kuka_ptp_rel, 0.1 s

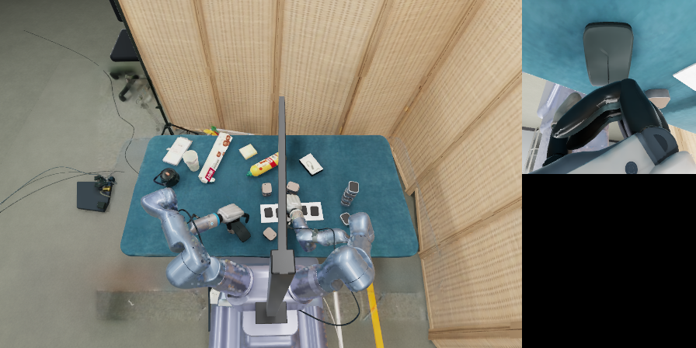R joints 43 -109 21 -93 -28 70 -47, 380 -49 44, -7 65 -76, 99 12 1, 69, tips -26 88 120, -39 145 132, -35 80 77, -48 80 63, -63 77 56. L joints -59 -84 29 -89 79 67 -6, 280 142 65, -44 -39 -81, 67 -75 -1, 67, tips 16 87 121, 33 143 134, 34 76 83, 44 79 65, 61 78 58. Camera -173 17 1266, 52 3 -85, 4 -100 -1

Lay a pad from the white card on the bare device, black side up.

R: PTP_REL {A1 0.01, A2 -0.05, A3 0.00, A4 0.21, A5 -0.02, A6 -0.19, A7 0.09}
R: GRIP(67.1)
L: PTP_REL {A1 -0.08, A2 0.01, A3 -0.04, A4 -0.06, A5 -0.07, A6 -0.06, A7 0.05}
L: GRIP(73.5)
